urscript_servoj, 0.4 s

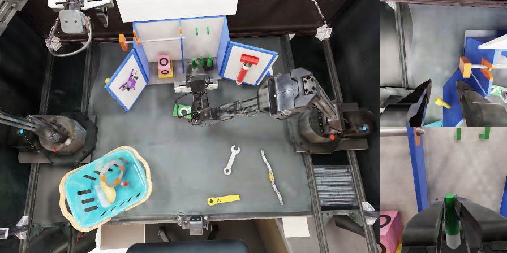R joints -3 41 7 82 -92 -43, 238 -14 131, 99 4 11, 4 -100 1, 9. L joints 55 -4 -8 0 101 140, 275 264 293, 0 -1 -100, 4 -100 1, 32. Camera -182 14 814, 25 -1 -97, -5 -100 -1
servoj([-0.0461, 0.7229, 0.1161, 1.4276, -1.6030, -0.7466]) # right
rq_move(221) # right
servoj([0.9588, -0.0693, -0.1342, -0.0009, 1.7611, 2.4407]) # left
rq_move(126) # left

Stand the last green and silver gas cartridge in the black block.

servoj([-0.0853, 0.7524, 0.0955, 1.3982, -1.5934, -0.7244]) # right
rq_move(255) # right
